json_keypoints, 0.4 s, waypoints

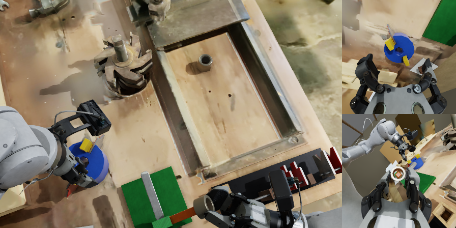R 228 -36 165, 54 82 20, 71 -31 -63, 39. L 404 199 104, 6 -15 -99, -93 -37 -1, 119. Camera 223 42 798, 30 -9 -95, -29 -96 0
{"right": {"points": [163.9, -134.5, 141.2, 207.5, -26.9, 183.7, 249.4, -45.3, 146.1]}, "left": {"points": [395.9, 217.0, 222.2, 338.9, 173.5, 103.4, 468.4, 225.0, 104.2]}}

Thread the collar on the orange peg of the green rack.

{"right": {"points": [163.3, -124.2, 135.9, 220.7, -22.8, 166.1, 234.9, -29.0, 153.4]}, "left": {"points": [396.0, 217.1, 222.2, 338.6, 173.5, 103.4, 468.6, 225.1, 104.1]}}
